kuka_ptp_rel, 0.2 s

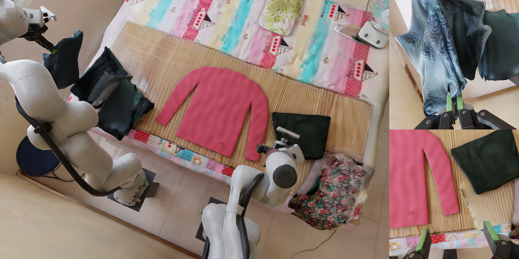R joints -3 -59 -5 -161 -6 130 -5, 367 -334 389, 46 -5 -88, 1 -100 7, 80. L joints 53 16 -2 -70 -2 87 64, 402 771 477, 4 -1 -100, -19 -98 0, 8. Camera 70 -92 1338, 25 11 -96, 38 -92 -1

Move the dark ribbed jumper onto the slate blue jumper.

R: PTP_REL {A1 -1.11, A2 4.84, A3 2.34, A4 0.27, A5 -1.33, A6 3.67, A7 1.25}
L: PTP_REL {A1 -4.43, A2 4.07, A3 7.77, A4 5.36, A5 -2.79, A6 -1.71, A7 2.44}
L: GRIP(0.0)
